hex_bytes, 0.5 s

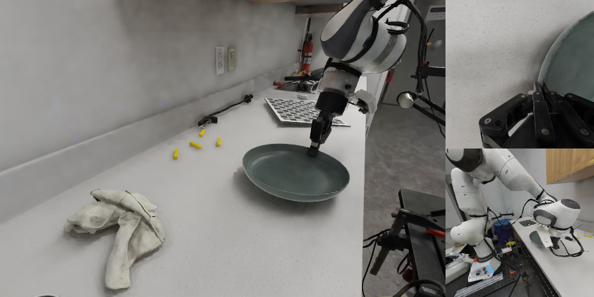R 256 289 548, -30 89 -33, -58 -45 -68, 5. Camera 335, 0 45 89, 100 0 0

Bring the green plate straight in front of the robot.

8027FE8057F780B80BFFF
